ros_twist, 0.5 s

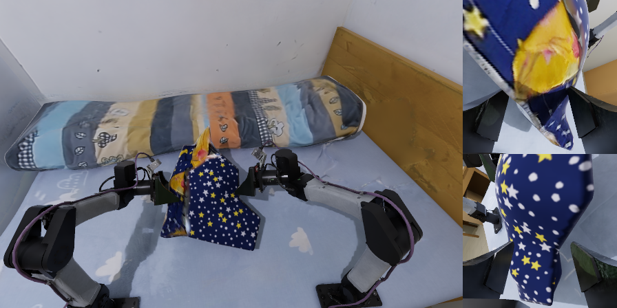R 337 -66 168, 23 92 -31, 68 -38 -63, 87. L 340 189 136, 12 -98 -15, -73 -19 65, 87. Camera -80 -4 812, 68 -4 -73, -5 -100 0

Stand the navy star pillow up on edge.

right_twist: {linear: {x: -0.108, y: 0.008, z: 0.010}, angular: {x: -0.10, y: -0.61, z: -0.03}}
right_gripper: {position: 0.087}
left_twist: {linear: {x: -0.078, y: 0.015, z: -0.008}, angular: {x: 0.04, y: -0.66, z: -0.06}}
left_gripper: {position: 0.087}
